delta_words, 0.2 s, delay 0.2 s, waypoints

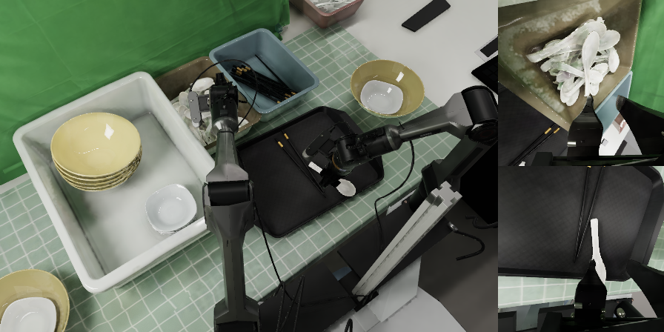R 234 991 569, 8 95 31, 68 -28 68, 59. L -74 932 749, -10 80 59, -14 -60 79, 45. Camera 1073, 0 86 51, 100 0 0

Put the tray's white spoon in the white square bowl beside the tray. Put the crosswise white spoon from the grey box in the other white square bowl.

R left 4 down 6 near 7 tipaway 0 open 2 L right 2 down 10 away 5 tipaway 0 open 1
